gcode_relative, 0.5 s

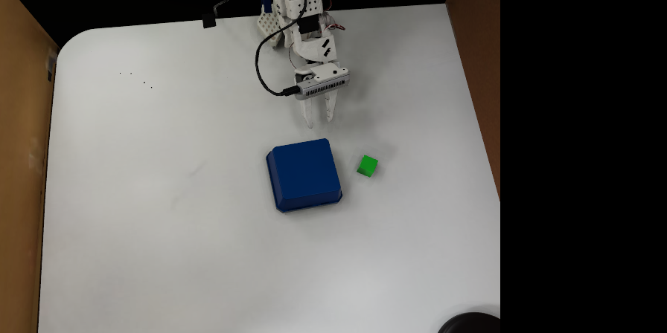R 194 35 43, 76 17 -63, -27 96 -6, 29. Camera 534 -100 749, -35 2 -94, 7 100 -1

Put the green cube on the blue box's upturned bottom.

G91 G1 X17.4 Y34.9 Z18.1 A-14.8 B5.1 C19.3 S47.7
